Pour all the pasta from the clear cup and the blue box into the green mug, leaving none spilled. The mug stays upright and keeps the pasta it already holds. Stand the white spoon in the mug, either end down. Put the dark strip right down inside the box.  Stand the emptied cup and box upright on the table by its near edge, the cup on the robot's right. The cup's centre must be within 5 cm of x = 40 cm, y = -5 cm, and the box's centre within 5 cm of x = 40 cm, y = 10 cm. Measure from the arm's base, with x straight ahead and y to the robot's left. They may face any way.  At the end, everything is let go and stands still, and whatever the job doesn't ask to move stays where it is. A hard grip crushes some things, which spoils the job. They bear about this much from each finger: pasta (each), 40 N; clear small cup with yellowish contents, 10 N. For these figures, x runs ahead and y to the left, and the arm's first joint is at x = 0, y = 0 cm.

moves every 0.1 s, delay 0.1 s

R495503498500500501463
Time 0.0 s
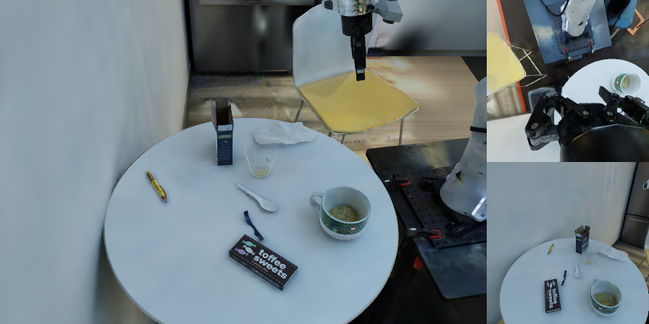C544 R579670507522597489486492401088e679598484

R490505496500500502463
R478511490501500504466
R467517484502499506476
R459522479502500508486
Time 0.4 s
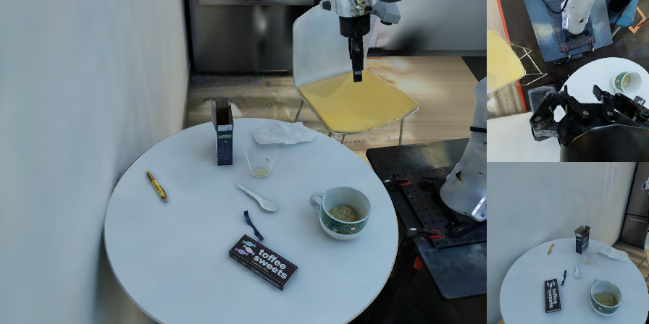C544 R576672507520597491487493401060e678598484

R456524476501500508500
R457523476501501508500
R457522477501502508500
R457522477501502508500
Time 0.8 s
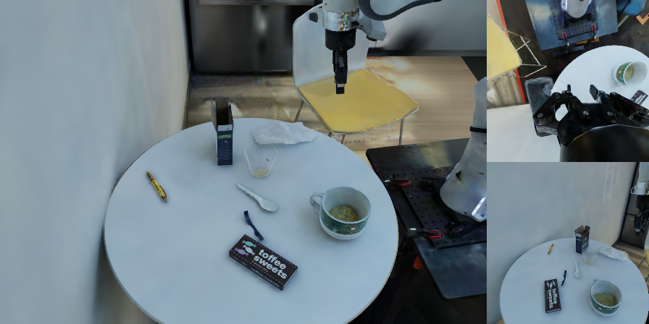C544 R564678501513599494490495401051e673598483

R457521477501502508500
R457522477501502508500
R457522477501502508500
R457522477501502508500
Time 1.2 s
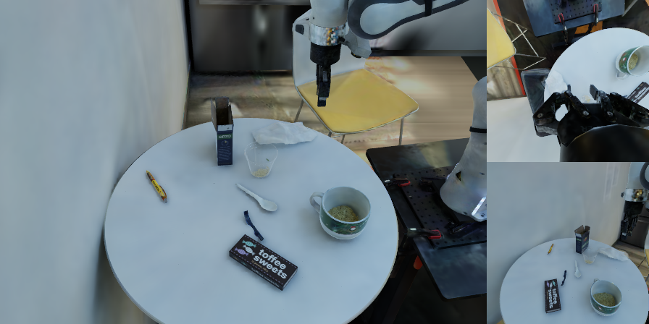C544 R552685496505600496490497401051e666598483

R457521477501501508500
R456521477500501508500
R455520477500501509500
R454520478500502509500
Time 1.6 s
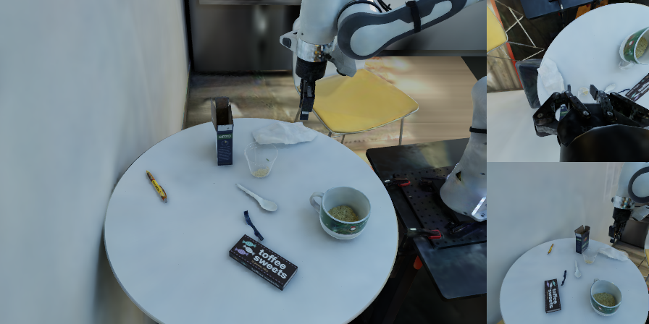C544 R540691490497600498492498400051e659599481

R453519478501502508500
R453519478501502508500
R454520479501502508500
R457521481501502507500
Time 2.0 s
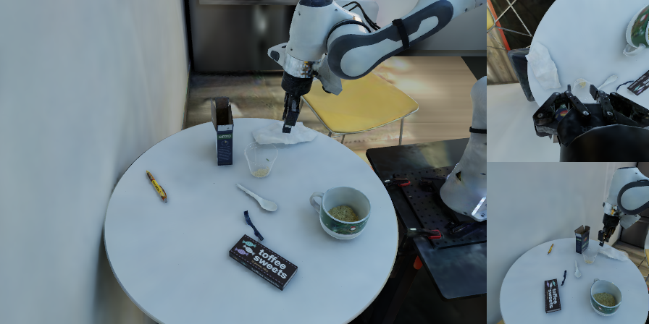C544 R528698485489599500492499400051e651600480

R462520484501501506500
R470515488500501504500
R475512490500502504500
R479510492500502503500
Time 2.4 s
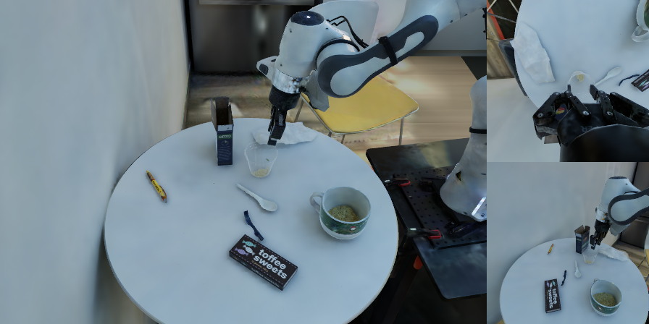C544 R519704481484599501493500400051e644602478

R482509493500502503500
R484508493
R486507494
R487505494
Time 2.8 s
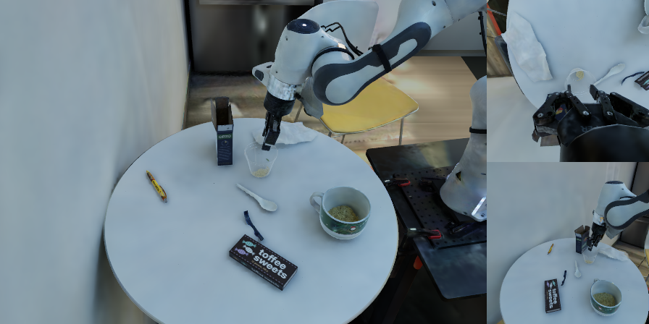C544 R516708480482598502493500400051e641604477

R489505495
R490506496500502502500
R492507496
R493505496
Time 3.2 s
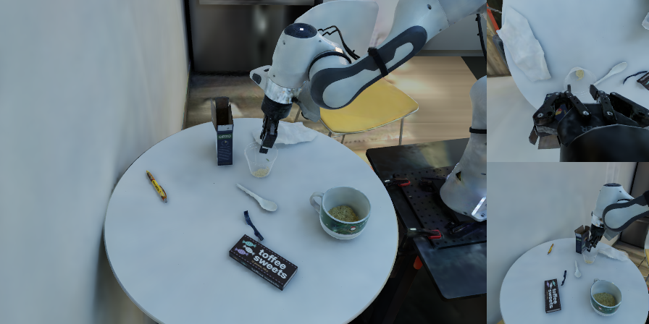C544 R514710479481598502492501400051e639604477

R495503496
R496501497
R496499497
R496499497
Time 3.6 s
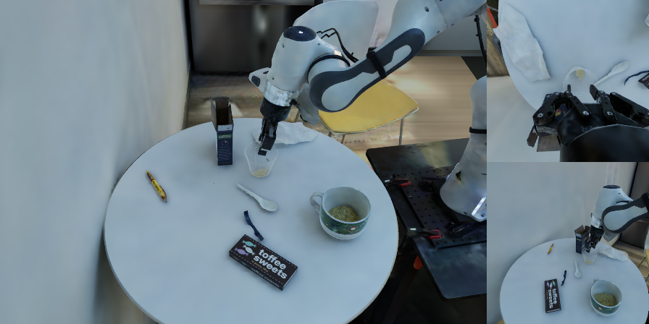C544 R513711479481598502492501400051e638605477

R497499498
R497500498
R498500500
hold
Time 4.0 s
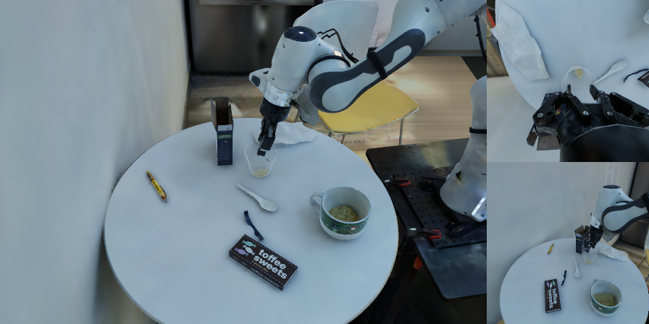C544 R513711478480598502491500400051e638605477

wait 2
R498503501
R498508501
R497516501
R498522501
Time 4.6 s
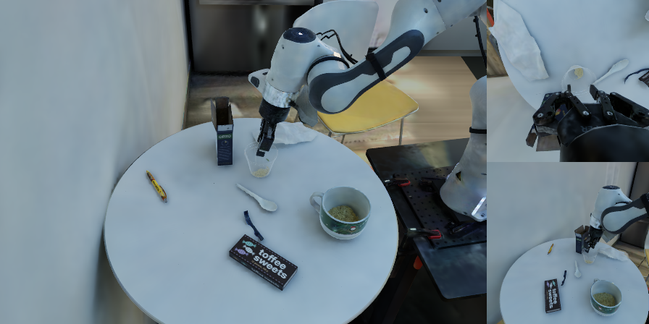C544 R512712478480598502491500400051e637605477

R498523501
R500522501
R502518501
R503513501
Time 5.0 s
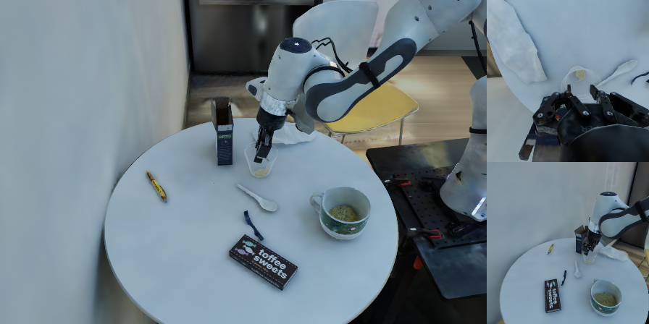C544 R511718479480598503491501400051e633607476

R504511500
R505510500
R505508500499499502500
R506508500499500504500
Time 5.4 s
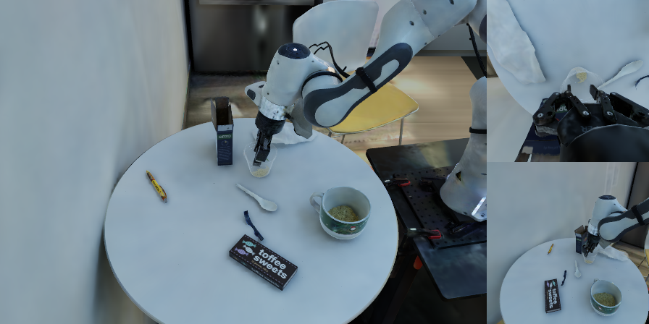C544 R510721479480598503491501400051e632608476

R507508500499500503500
R509507500
R511507500499500496500
R512507500498500492500
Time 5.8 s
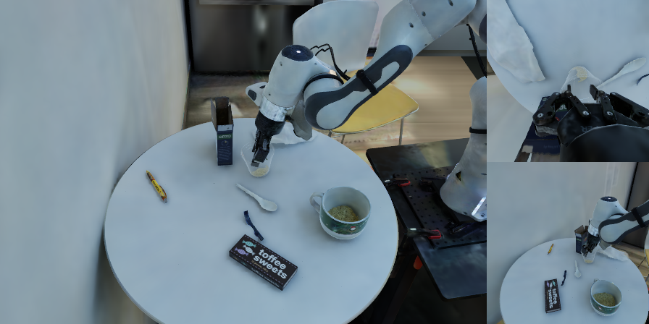C544 R509721479476597503491501400051e631608476

R512507500498500492500
R510507500498500493500
R506507500498499497500
R505507500499499500500
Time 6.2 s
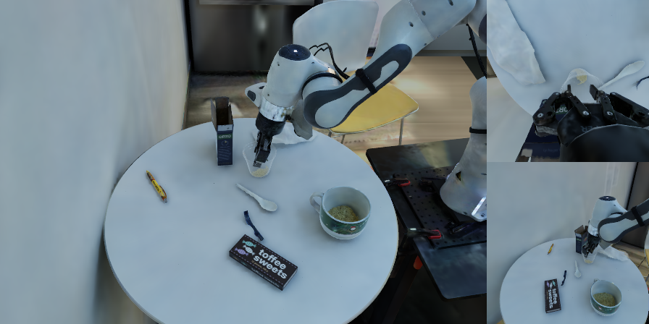C544 R511722479480598503491501400051e631608476

R505508500
R505509500
R506509500
R507508500
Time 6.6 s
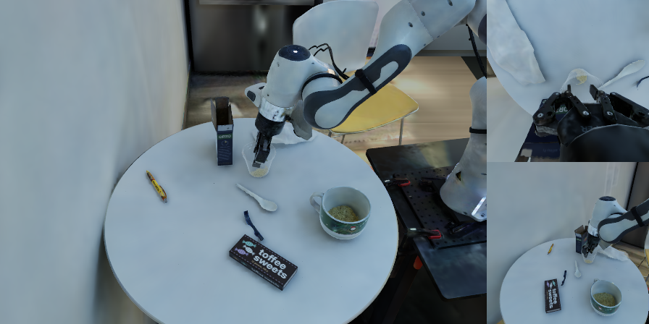C544 R510722479479598503491501400051e631608476

R507508500
R507508500
R507508500
R507507500
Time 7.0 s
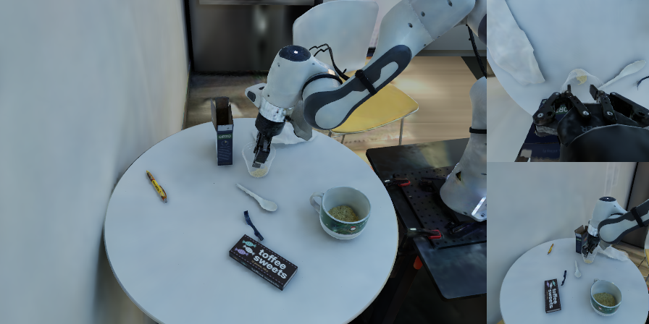C544 R510722479479598503491501400051e631608476

R507507500
R507507500
R507507500
R507507500
R507507500
R507507500
R507507500
R507507500
R506504500
R506500500
R504493500
R502487500
R501484500
R500481500
R501481500
R502483500
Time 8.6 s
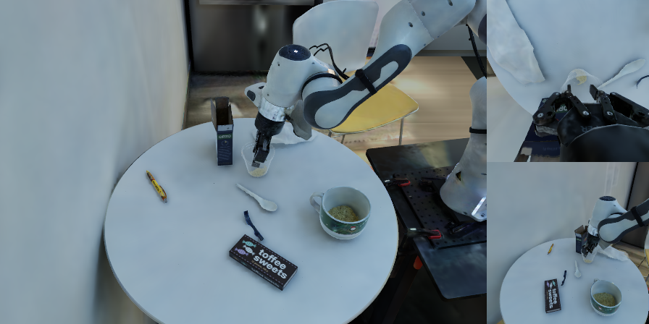C544 R509721479478598503491501400051e631608476

R503486500
R504488500
R504488500
R503489500
